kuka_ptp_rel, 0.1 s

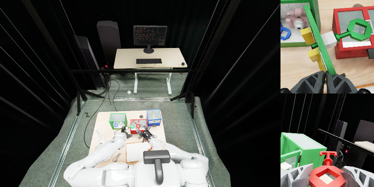R joints -74 -55 24 -110 16 0 -27, 405 86 238, 77 64 -2, 63 -74 25, 42. L joints 80 -20 -55 -135 -107 33 64, 358 212 189, 52 -5 -85, -10 -100 0, 0. Camera -57 72 1274, 64 -1 -77, -3 -100 -1

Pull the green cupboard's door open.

R: GRIP(0.0)
L: PTP_REL {A1 -0.25, A2 -0.66, A3 0.27, A4 0.03, A5 -0.02, A6 0.05, A7 0.73}
L: GRIP(0.5)
